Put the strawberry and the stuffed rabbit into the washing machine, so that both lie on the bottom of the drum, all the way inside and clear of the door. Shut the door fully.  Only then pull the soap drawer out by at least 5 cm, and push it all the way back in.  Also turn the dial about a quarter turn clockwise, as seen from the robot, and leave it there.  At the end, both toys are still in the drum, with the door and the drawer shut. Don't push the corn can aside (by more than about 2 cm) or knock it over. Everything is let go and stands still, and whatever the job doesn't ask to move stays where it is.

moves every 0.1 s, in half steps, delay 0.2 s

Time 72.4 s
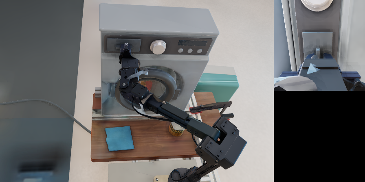C552 R504626391491499600500400499007

R499500502500498500494
R499500502500498500494
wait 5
R501500484
R501500469
R502500456
R507498448
R504500450
R502500468
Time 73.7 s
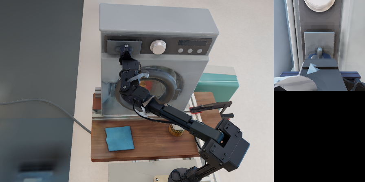C552 R505626386490499600500400499007

R501498472
R504500472
R502498471
R502498475
R501500477
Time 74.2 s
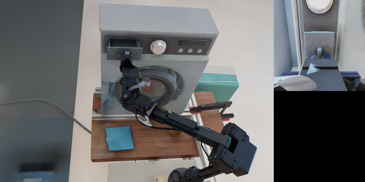C552 R505626381490500600500400499007

R502500478
R502500478
R502498478
R502500482
R500498488
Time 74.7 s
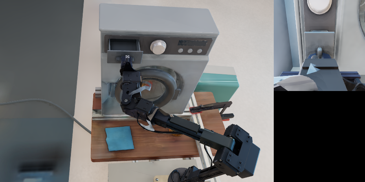C552 R505626377490500600500400500007

R501500491
R501500491
R501500491
R501498491
R502498494
hold
